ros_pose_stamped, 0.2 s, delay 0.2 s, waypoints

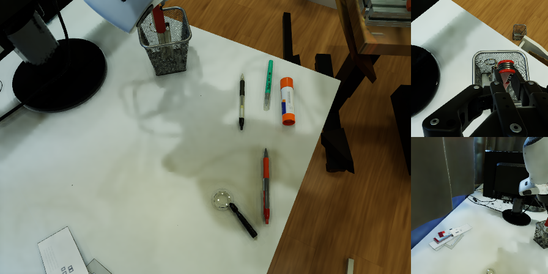R 370 -517 191, -59 -18 -79, -29 96 0, 19. Camera 811 -398 544, -46 -4 -89, -8 100 0
pose: {position: {x: 0.3705, y: -0.5173, z: 0.1912}, orientation: {x: 0.136, y: -0.935, z: 0.049, w: 0.323}}
gripper: {position: 0.0189}

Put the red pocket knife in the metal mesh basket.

pose: {position: {x: 0.3569, y: -0.5146, z: 0.1383}, orientation: {x: 0.133, y: -0.936, z: 0.047, w: 0.322}}
gripper: {position: 0.0002}
